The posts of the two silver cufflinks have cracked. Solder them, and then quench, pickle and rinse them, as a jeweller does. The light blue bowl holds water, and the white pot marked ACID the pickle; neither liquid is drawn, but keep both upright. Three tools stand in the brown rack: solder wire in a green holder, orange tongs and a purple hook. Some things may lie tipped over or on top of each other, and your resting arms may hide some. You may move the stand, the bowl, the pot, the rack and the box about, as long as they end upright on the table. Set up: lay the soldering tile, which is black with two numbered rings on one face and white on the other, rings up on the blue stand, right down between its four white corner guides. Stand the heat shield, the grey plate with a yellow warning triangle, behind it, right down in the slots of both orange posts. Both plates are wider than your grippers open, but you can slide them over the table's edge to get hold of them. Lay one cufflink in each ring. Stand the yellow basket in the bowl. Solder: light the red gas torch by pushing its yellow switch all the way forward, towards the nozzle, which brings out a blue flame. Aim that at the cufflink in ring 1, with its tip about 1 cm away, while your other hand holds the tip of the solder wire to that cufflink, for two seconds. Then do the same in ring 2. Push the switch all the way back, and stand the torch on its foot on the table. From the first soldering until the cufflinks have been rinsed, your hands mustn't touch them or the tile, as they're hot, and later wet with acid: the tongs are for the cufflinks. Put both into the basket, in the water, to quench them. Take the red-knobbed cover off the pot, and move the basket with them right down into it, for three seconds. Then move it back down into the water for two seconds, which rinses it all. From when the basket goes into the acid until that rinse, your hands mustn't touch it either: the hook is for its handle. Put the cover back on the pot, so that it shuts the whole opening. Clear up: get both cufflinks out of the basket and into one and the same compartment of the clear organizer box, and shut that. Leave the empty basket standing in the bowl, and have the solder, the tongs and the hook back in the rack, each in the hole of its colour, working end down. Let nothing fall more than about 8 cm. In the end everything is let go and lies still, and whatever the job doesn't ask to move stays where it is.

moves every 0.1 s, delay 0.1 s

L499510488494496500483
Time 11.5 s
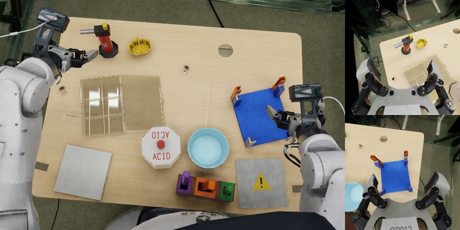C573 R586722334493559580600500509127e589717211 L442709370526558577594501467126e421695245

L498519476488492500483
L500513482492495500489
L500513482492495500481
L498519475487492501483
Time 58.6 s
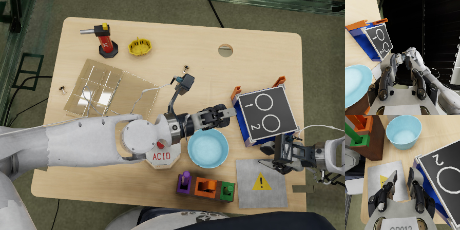C573 R568744300417556509516509598028e643677226 L546706321592519534525404488031e418662280

R499514499
R498512498
R499509498e501497508
R499508498e502494509
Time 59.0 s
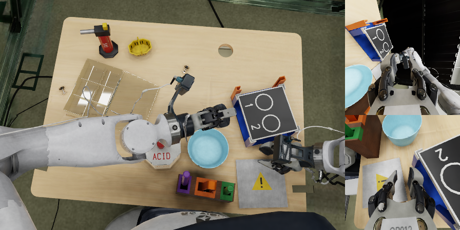C573 R568749300417555509517509598028e642679227 L546706321592519534525404488031e418662280

R502508499
R500505499
R499505500
R499506500
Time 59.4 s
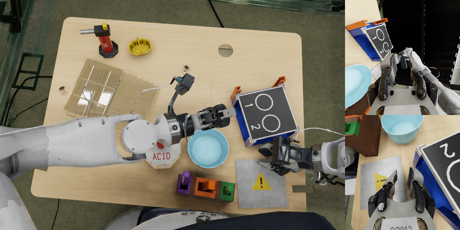C573 R568751300417556509516509598028e643678229 L546706321592519534525404488031e418662280

R499504499e501496507
R499503498e502494506
R501503498
R501503498
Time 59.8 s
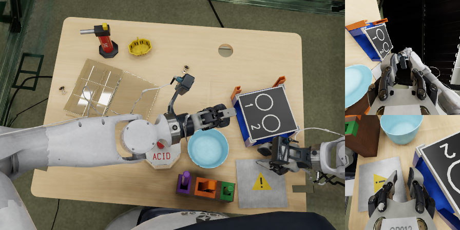C573 R568752301417555509517509598028e643677230 L546706321592519534525404488031e418662280

R501503498
R501503498
R501503498
R501503498
R501503498
R501503498
R501503498
R501502498
R501502498
R501503498
R501503498
R501502498
R501502492
R501501485
R498501477
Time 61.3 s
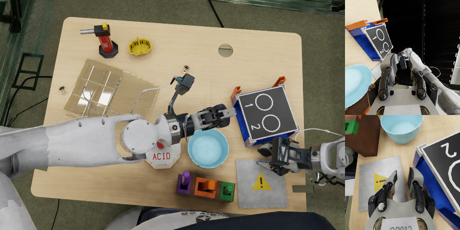C573 R568752299417555509517508598028e643676229 L546706321592519534525404488031e418662280

R496501472
R496500480
R497501482
R497501482
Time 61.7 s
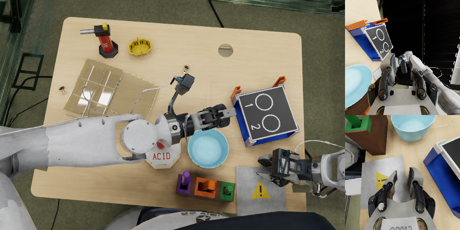C573 R567752292417556509517508598028e646672226 L546706321592519534525404488031e418662280

R496500480
R497500487
R497501489
R498501490e502493501
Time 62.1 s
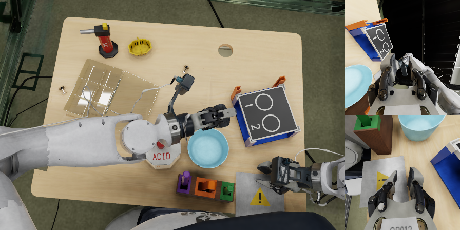C573 R567752287417556509517509598028e647669224 L546706321592519534525404488031e418662280

R498500488e502492501
R498501489
R498501490
R498500490
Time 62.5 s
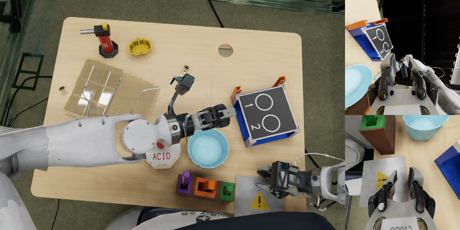C573 R566752284417555509517508598028e648667224 L546706321592519534525404488031e418662280

R498500490
R498501493
R498501496
R498500497
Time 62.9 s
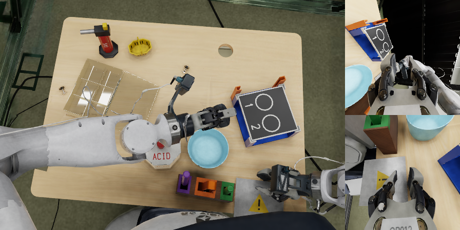C573 R566752282417556509517509598028e648666223 L546706321592519534525404488031e418662280

R499500497
R499501497
R499501497
R499500497
R499500497
R499501497
R499501497
R499500497
R499500497
R499501497
R499500501
R498499504
R498477500499500500500
R498455496
R497461491499504506500
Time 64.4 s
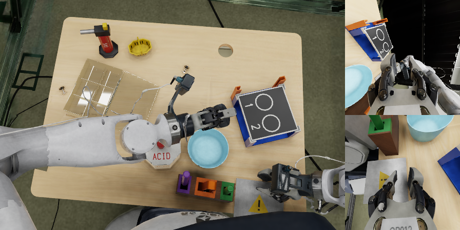C573 R566747281418556508517511598028e649663222 L546706321592519534525404488031e418662280

R496480486497509511500
R498495483494513512500
R498499486494514512500
R498500487494513512500
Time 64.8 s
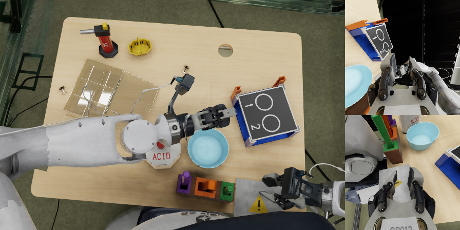C573 R566739278412545519529518594028e650654218 L546706321592519534525404488031e418662280

R499501487494513512500
R500501488495514511500
R500501488495514511500
R499500488494514512500
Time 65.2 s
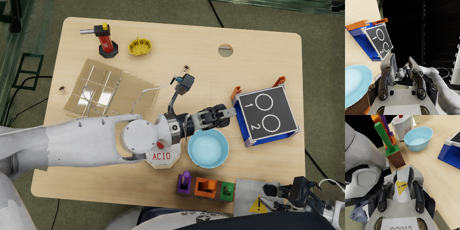C573 R566739274411531534543530585028e650654217 L546706321592519534525404488031e418662280

R499501489494514512500
R498501488494514512500
R498501489495514512500
R498500489495514512500
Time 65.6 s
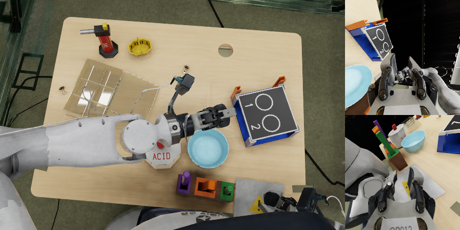C573 R566739270416520550553544572028e650656216 L546706321592519534525404488031e418662280

R499501489494514513500
R499501488494514513500
R499501489495514512500
R498501489495514512500
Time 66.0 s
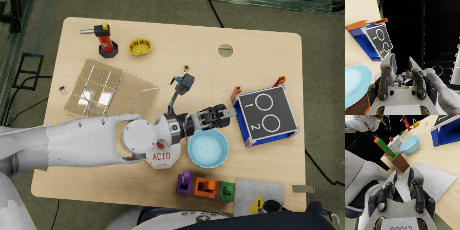C573 R567739266425509566557559557028e649662216 L546706321592519534525404488031e418662280

R499501489495514512500
R499501489494514512500
R499501489494514512500
R499500490495514512500
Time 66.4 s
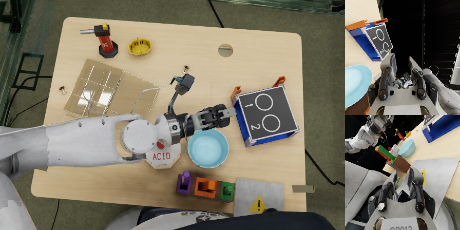C573 R567739262439503579556572540028e647670214 L546706321592519534525404488031e418662280

R499501490495515512500
R500501490495515512505
R499501489495514512505
R500501489495514512500e488516479
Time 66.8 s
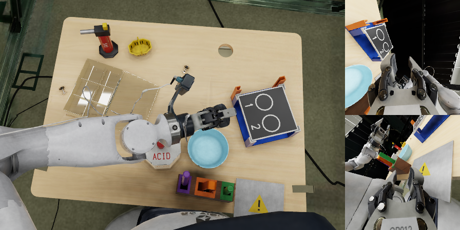C573 R568740258457500590550583524031e643678210 L546706321592519534525404488031e418662280

R500501489495514513500e487514475
R502501490495515512500
R502501491494515512500
R501501491495515512500
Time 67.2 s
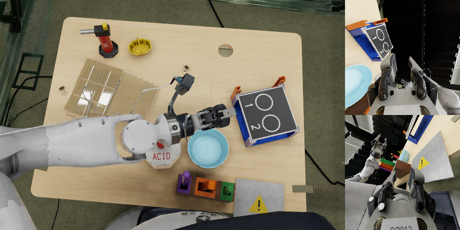C573 R568740253475501597538592509033e638684202 L546706321592519534525404488031e418662280

R500500491495515512500e481505462
R502501490495516512500
R504501489495516512500
R503505490495515512500
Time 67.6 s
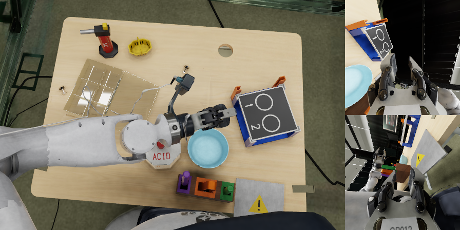C573 R568741249495505600521598496033e631686190 L546706321592519534525404488031e418662280

R503510491494515512500
R503516496496510509500
R503517499498504506500
R503516502499502503500e486499484
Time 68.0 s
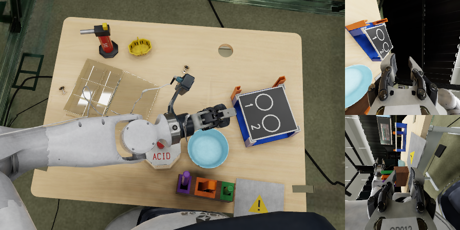C573 R568746246509512599505599487033e623688181 L546706321592519534525404488031e418662280

R502513503500501502500e484497480
R505511500499503501500
R504509500499502501500
R502507501
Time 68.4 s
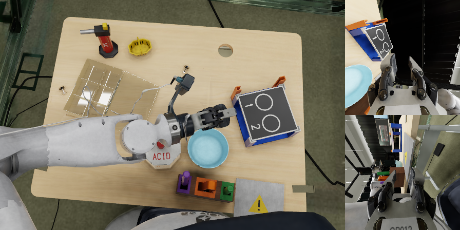C573 R568751246509513599502599486033e619688176 L546706321592519534525404488031e418662280

R502506502500501502500e488496486
R502506502e486495483
R506507499499503501500
R504505501
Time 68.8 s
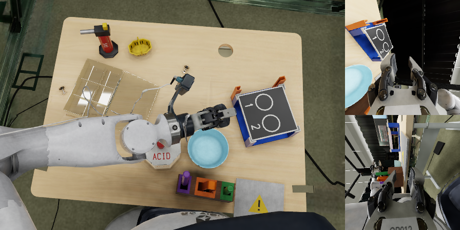C573 R568754246509514599499599486033e615687173 L546706321592519534525404488031e418662280

R502502502
R502500502e496498495
R502500502e496498495
R503500500
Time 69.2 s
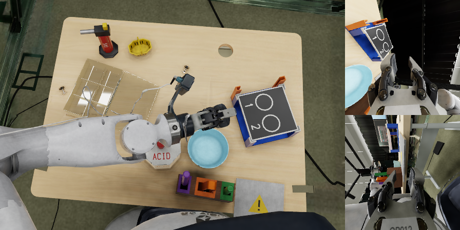C573 R568755246509514599498599486033e614687172 L546706321592519534525404488031e418662280

R502499501
R502499501
R502499501
R502499501
R502499502
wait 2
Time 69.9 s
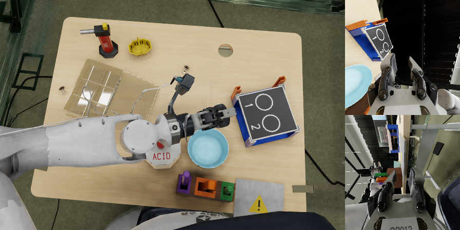C573 R568755246510514599498599486033e614687172 L546706321592519534525404488031e418662280

hold
R501501509
R502502515
R502501517
R501501514e496503500
R501500512e495502498
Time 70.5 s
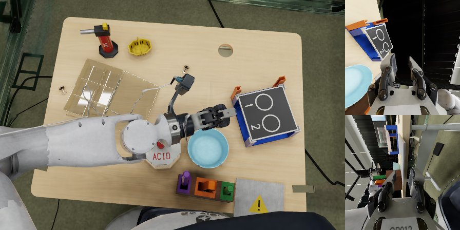C573 R569756251510515598498599486033e614688173 L546706321592519534525404488031e418662280

R502501508
R502501507
R501501507
R501500508
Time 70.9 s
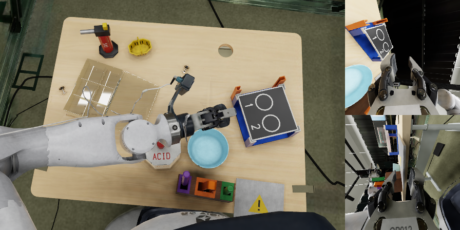C573 R569756254510515598498599485033e613689173 L546706321592519534525404488031e418662280

R501500508
R501500506
R501499503
hold
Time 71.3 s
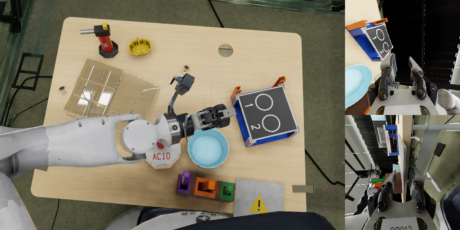C573 R569756256510514598498599486033e613690174 L546706321592519534525404488031e418662280

R500500501500501499468
R500500501500501499468
R500500501500500500481
R501501500500500500495
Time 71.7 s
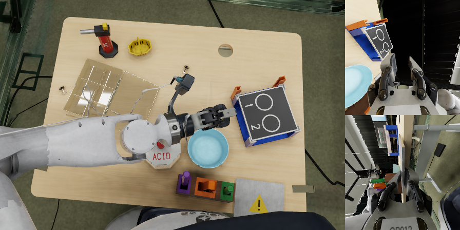C573 R569756256511514598499599486006e613690173 L546706321592519534525404488031e418662280

R501501500500500500495
R501501500500500500495
hold
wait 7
R501486501 L497496503501506501500
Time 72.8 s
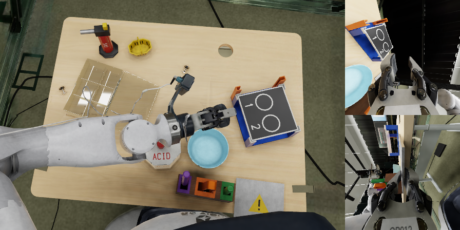C573 R569756257511514598498599486006e614689173 L546706321592519534525404488031e418661281

R501471501 L494491505501511502500
R500466501 L491489512502510502500
R502466506501497501497 L492488511502510501500
R504464512501495501497 L492489510502510501500
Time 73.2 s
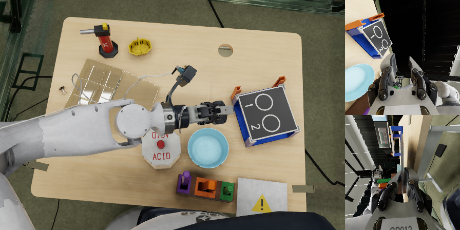C573 R570747257510515598499599485004e619684173 L544703322596521520525404484031e417658282

R505462515501494501497 L492489511502510501500
R502474510501496502497 L495493508502505501500
R500475512503495501497e514487506 L496493508502505501500
R500470517504494501497e518484511 L495491505501510501500
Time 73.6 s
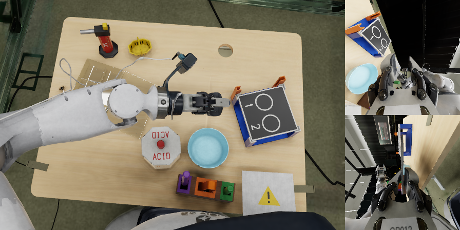C573 R572736261503515599500599485004e629677178 L541700324597522508524405479031e417654283

R503465522504493501497 L493488510502511501500
R501476514503495500497 L496492508502506501500
R495478517507494500497 L496492508502506501500
R492475524510492500497 L494490506501511502500
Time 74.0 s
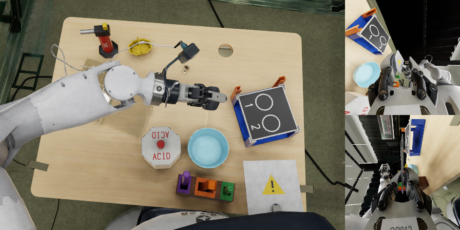C573 R573727268495511599501599489004e635672183 L539697326597524495522406474031e419652285

R493472528512492500497 L493488511502510501500
R490474529513492500497 L493487511502511501500e513500508
R488475530514491500497 L492488510502513502500e517501509
R491479524512493499497 L495488511502509501500
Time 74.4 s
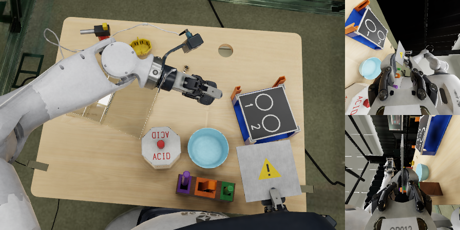C573 R569718278484497599502600504004e638674188 L536693327594527478520407469031e424650288

R490481524511493500497 L494489510502509501500
R486480528512492501497 L493488508502512501500
R488479527512493501497e493518506 L494489511502510501500
R487481527511492502497 L498493508501504500500
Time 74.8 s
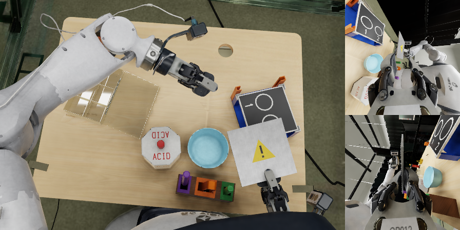C573 R565712289473483595501598518004e637679193 L533689330588529463516408464031e431650292

R485481529510492503497 L500497504
R484481529510492504497
R488485518507494503497
R490488515505496502497
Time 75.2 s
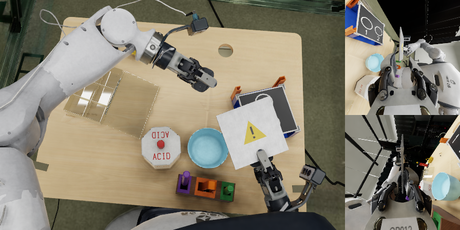C573 R559706299464471589495595529004e634686197 L532688331588530462515408463031e434649293

R489489514504495503497
R489489514505495503497
R491490511504496503497
R493492508503497502497
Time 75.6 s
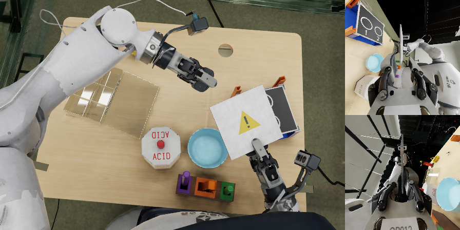C573 R556704305459466585490594533004e633691201 L532688331588529462515408463031e434649293

R493492506503497502497
R494493505503498502497e493508501 Le501494502
R494493505503498501497e493508500 Le501493502
R496493505502498501497 L500502500
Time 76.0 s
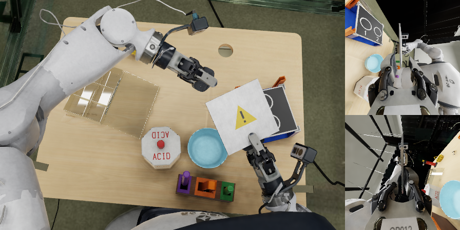C573 R554703308457463583487593534004e631693203 L532687331588529462514408463031e434649293

R496493505502498501497
R496494504503498501497
R496495501
R498495499
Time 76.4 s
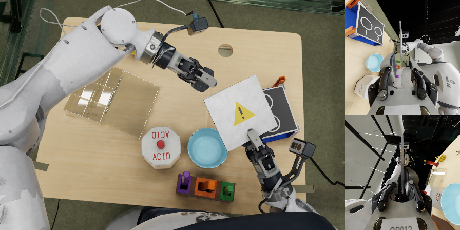C573 R553702310456462581486592536004e630695205 L532688331588529462515408463031e434648293

R498495498
R498495498
R498496498
R498496498
R498497499
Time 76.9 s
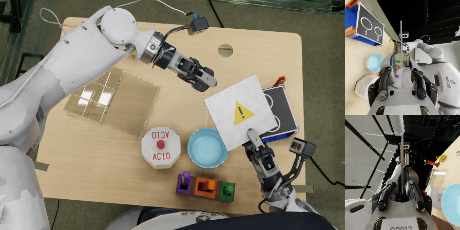C573 R553702310456461581485592536004e630695205 L532688331588529462515408463031e434648293

R498497499
R498497499
R498497499
R498497499
R499498499
R499498500
hold
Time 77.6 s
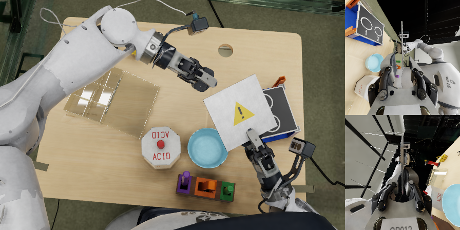C573 R552701310456461581485592537004e630695205 L532688331588529462515408463031e434648294

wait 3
L510504496
L518506492501500500500
L515506491
L511506493
L511506494500499500500
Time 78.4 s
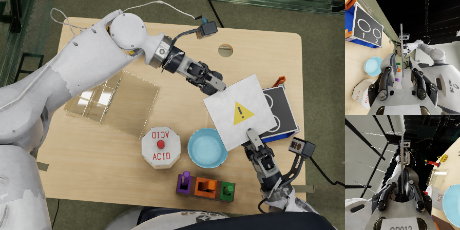C573 R552701310456461580485592537004e630695205 L538689330588530463515409462031e436648294

L511506493
L508505494
L507505495
L506505496
